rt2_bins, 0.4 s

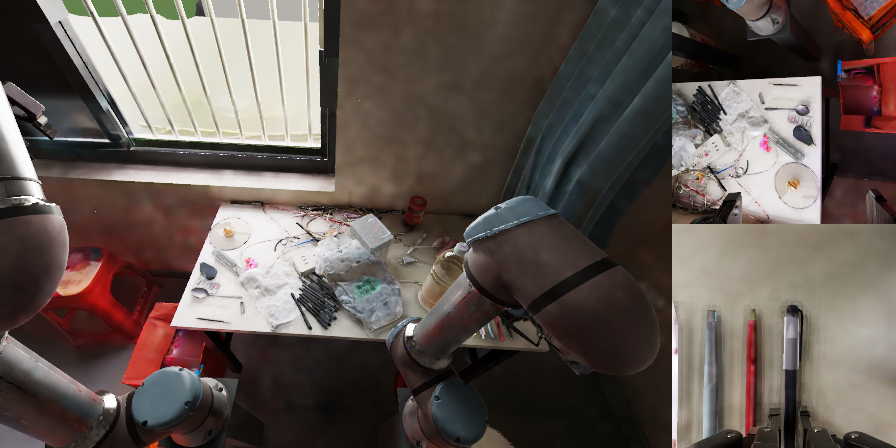R 292 -603 18, 0 0 -100, -1 -100 0, 14. L 383 580 568, 5 -34 -94, 1 94 -34, 88. Camera -103 -30 938, 64 0 -77, 4 -100 3

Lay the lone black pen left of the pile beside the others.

0 127 137 184 128 128 128 213 128 128 128 128 128 128 0
